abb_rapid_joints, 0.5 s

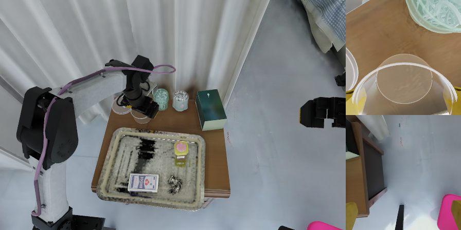R joints -13 78 97 -83 -6 -11, 278 -360 297, 45 0 -89, -2 -100 -1, 94. L joints -22 123 99 -57 0 0, 418 144 60, 15 -6 -99, -38 -93 0, 78. Camera 5 -13 697, 53 5 -85, 9 -100 0
T_ROB_R: MoveAbsJ [-13.1,78.1,96.9,-82.9,-5.5,-10.7], vmax, fine, tool0;
T_ROB_R: g_MoveTo 94.4;
T_ROB_L: MoveAbsJ [-21.6,122.7,99.1,-56.9,-0.1,0.4], vmax, fine, tool0;
T_ROB_L: g_MoveTo 78.1;

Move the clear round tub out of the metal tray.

T_ROB_L: MoveAbsJ [-21.5,123.8,96.4,-53.1,0.2,0.5], vmax, fine, tool0;
T_ROB_L: g_MoveTo 74.9;
